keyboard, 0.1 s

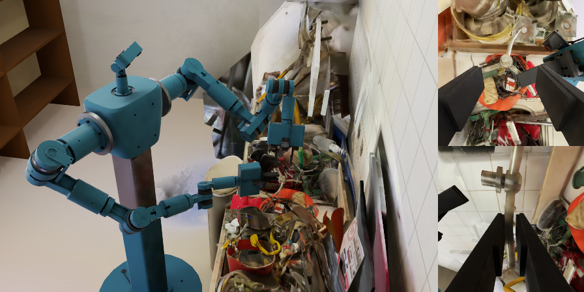R 232 1131 1434, 98 0 20, 0 100 0, 10. L 258 1055 1429, -6 92 -40, -99 1 17, 50. Base. Head 21 48. Camera 1366, 0 56 83, 100 0 0

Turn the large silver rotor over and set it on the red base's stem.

R> r2 s1 i2 x10 L> a4 f3 w13 k2 x1
